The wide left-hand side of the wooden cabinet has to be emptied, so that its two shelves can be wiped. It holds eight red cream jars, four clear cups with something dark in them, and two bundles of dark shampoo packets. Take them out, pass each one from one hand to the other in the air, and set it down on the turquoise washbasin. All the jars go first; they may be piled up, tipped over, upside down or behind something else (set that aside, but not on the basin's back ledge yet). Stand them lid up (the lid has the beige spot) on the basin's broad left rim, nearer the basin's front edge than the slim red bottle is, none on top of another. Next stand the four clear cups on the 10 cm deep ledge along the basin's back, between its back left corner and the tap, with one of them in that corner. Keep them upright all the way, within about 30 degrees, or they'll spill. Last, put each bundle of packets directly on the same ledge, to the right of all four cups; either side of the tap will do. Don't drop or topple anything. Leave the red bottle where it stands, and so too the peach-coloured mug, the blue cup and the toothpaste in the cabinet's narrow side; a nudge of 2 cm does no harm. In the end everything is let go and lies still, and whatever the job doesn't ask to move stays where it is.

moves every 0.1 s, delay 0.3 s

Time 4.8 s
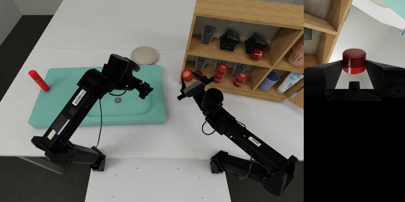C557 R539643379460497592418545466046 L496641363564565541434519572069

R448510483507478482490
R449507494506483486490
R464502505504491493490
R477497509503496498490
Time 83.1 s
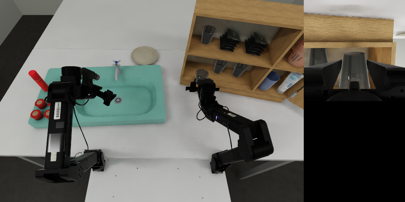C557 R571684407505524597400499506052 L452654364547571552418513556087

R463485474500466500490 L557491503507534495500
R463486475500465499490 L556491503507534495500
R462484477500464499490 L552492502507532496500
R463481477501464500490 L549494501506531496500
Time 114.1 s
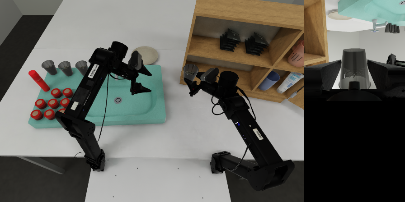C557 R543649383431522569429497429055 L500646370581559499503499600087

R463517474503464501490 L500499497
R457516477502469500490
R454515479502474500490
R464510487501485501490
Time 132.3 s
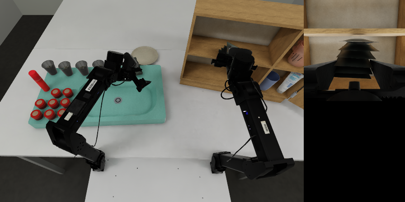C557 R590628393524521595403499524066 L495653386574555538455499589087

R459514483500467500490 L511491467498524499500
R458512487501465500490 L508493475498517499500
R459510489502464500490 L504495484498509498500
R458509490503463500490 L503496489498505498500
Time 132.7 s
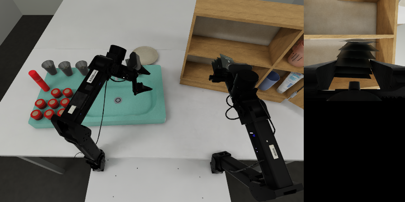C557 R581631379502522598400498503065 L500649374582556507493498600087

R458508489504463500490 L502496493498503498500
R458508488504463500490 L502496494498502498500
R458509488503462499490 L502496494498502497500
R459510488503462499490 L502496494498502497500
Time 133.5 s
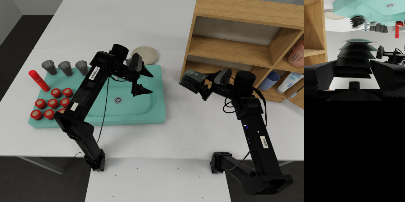C557 R550644374424523560437497422065 L502647369583555497504499600087

R452512486503469501490
R451511488502475501490
R463505493502486501490
R476501497502494501490
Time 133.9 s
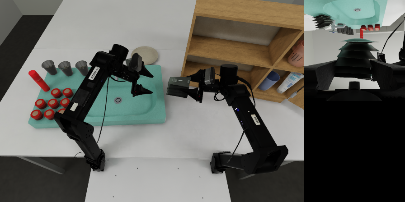C557 R535648372406522526473497404065 L502647369584555496504500600087

R489497499
R496499500
hold
hold
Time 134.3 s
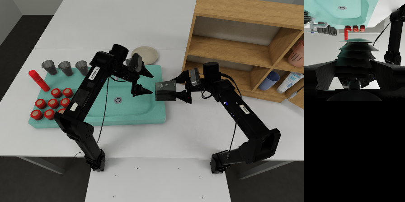C557 R520652369402521505495499400065 L502647369584555496504500600087

hold
L508505500
L516510500
L525515502
L528518504
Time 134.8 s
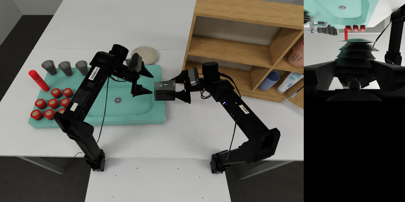C557 R519652369402521505495499400065 L502647368584555496504500600087

L523514505
L517509505
L509505505501498500470
L504504504501499501470
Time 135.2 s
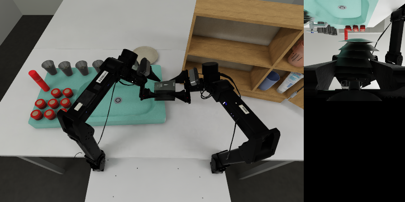C557 R519652369402521505495499400065 L511653367584554494506501600087

L501503504501499501482
L501502503501499501488
R500500500500500500523 L501502503501499501488
R500500500500500500523 L501502503501499501489
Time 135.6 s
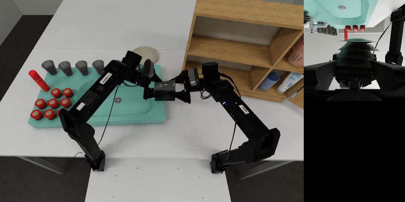C557 R519652369402521505495499400065 L514655368584554495506500600070

R507498499500499500516 L494498503
R514497499 L487491502
R526496499 L480489512500491499490
R533496498 L477490521500483499490
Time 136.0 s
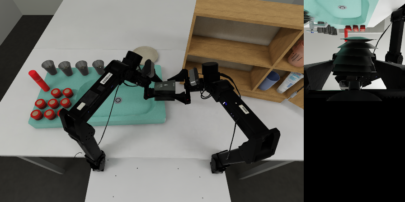C557 R520652369402521504495499400086 L514655368583555496505500600069

R537500495499508500500 L483498532500474499490
R538505493499517501500 L490506540500468499490
R534507495501526501500 L496510544500465498490
R530509499501532501500 L498509545501465498490
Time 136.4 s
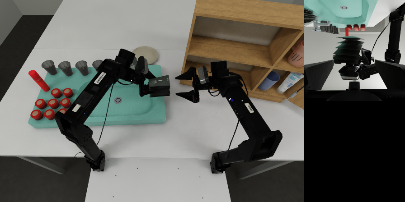C557 R530649369402521507493500400087 L507653374583556509490500600069

R528511502500536501500 L499507545501465497490
R527511503499538502500 L498508545502464497490
R526511503499536502500 L497510545501464498490
R525511502499534503500 L496510545501464498490
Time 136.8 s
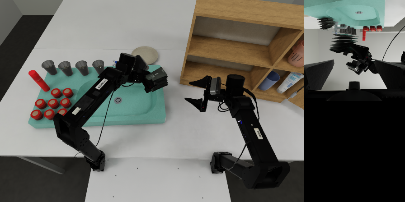C557 R542653365409519537462501407087 L505659389571557541450500587069

R519508503499525502500 L496509545502464498490
R514505503499518501500 L496507544503463498490
R509503503499510500500 L495508544503463498490
R506502503500505500500 L493510543502463498490
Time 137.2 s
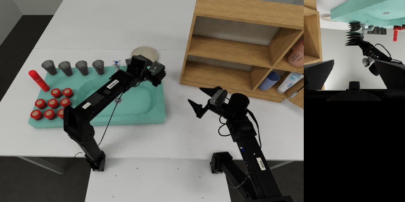C557 R551657363431517571428500430087 L504666404547558567418500557069

R503502502 L492514541502464498490
R503502502 L491518539501465499490
R503501502 L492523529501475499490
R502501501 L491528519501484500490
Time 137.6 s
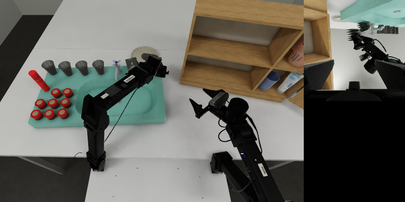C557 R553657364439516577422499438087 L504672420513557581401499517069

R501500501 L494520512502492500490
L495510510503495499490
L496501507503497499490
L496500504502497500490
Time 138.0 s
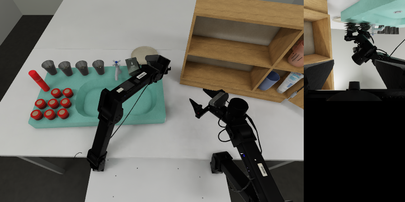C557 R554658364439517578421499439087 L503683429492558581400499491069

L496500503
L496500502
L496500502
L496500502
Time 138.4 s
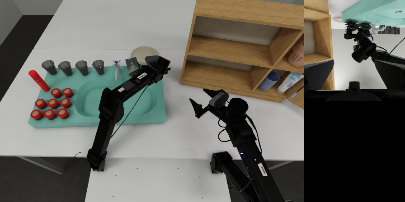C557 R554658364440517578421499439087 L503684431491557582401500489068

L497500502
L498500501
hold
hold
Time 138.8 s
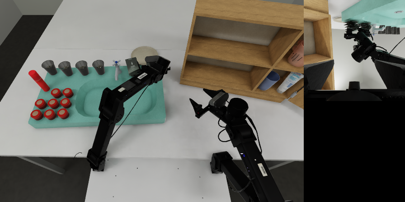C557 R554658364440517578421499439087 L502684431490556582401500488068

hold
hold
L500500500500500500517
L500500500500500500517
L500500500500501500511
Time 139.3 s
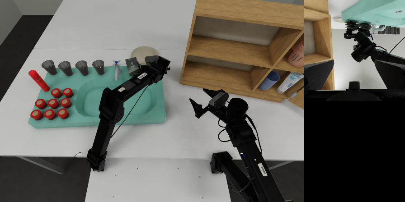C557 R554658364440517578421499439087 L502684431489556582401500487068

hold
hold
L502499500
L502499500
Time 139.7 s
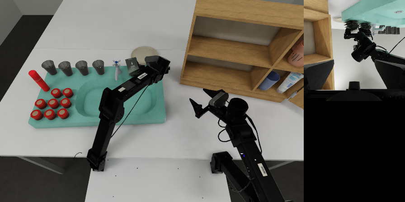C557 R554658364440517578421499439087 L501684431489555583401500486084

L501498500
hold
L500490498
L500482496
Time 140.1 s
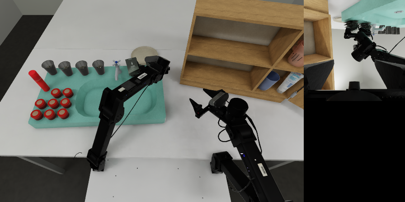C557 R554658364440517578421499439087 L502685431489556582401500487084

L496471483
L491466472
L482470457
L473479447
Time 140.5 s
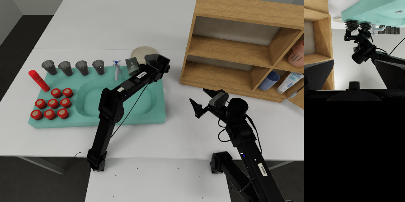C557 R554658364440517578421499439087 L501680430490556583401500488084

L471485444
L472486446
L478491460
L485495473
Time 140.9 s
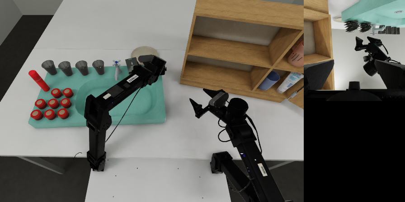C557 R554658364440517578421499439087 L495670416491556583401500489084

L493500487
L497501494
L498501498
L498501499
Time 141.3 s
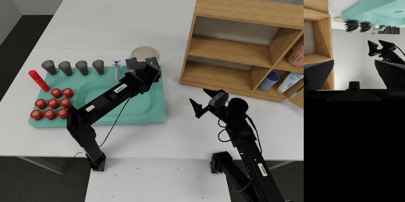C557 R554658364440517578421499439087 L487665400491555583401501488084

hold
hold
hold
hold
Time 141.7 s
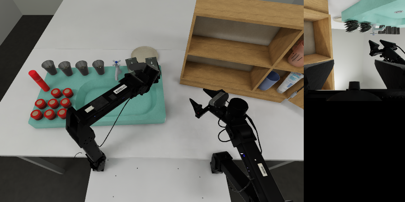C557 R554658364440517578421499439087 L486665399490555583401500488084

hold
hold
hold
hold
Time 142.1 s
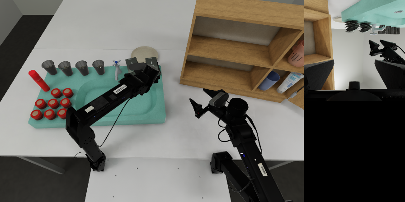C557 R554658364440517578421499439087 L486665399490555583401500488084

hold
hold
hold
hold
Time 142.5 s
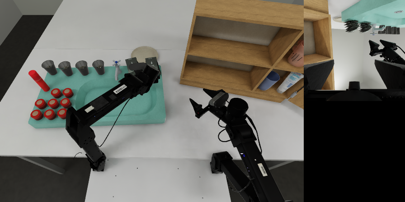C557 R554658364440517578421499439087 L486665399490555583401500488084

hold
hold
hold
hold
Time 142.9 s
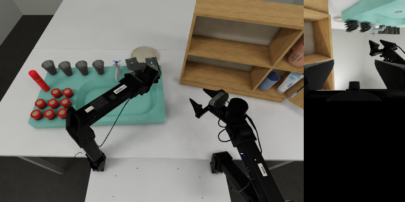C557 R554658364440517578421499439087 L486665399490555583401500488084

done
